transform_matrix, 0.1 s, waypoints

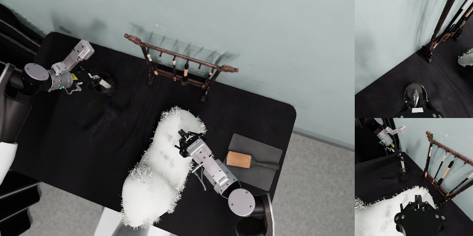R 572 -51 316, 42 76 -50, 88 -48 0, 0. L 660 328 164, 39 -26 -88, -56 -83 0, 17. Camera 570 -37 972, 6 2 -100, 35 -94 0
right matrix: 0.237 0.876 0.420 0.572 0.439 -0.483 0.758 -0.051 0.867 0.005 -0.499 0.316; gripper: 0.000
left matrix: 0.734 -0.556 0.389 0.660 -0.492 -0.831 -0.259 0.328 0.468 -0.002 -0.884 0.164; gripper: 0.017

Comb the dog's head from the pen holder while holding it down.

right matrix: 0.238 0.876 0.420 0.572 0.438 -0.483 0.758 -0.051 0.867 0.004 -0.499 0.316
left matrix: 0.740 -0.542 0.399 0.660 -0.477 -0.840 -0.257 0.331 0.474 -0.001 -0.880 0.165; gripper: 0.002
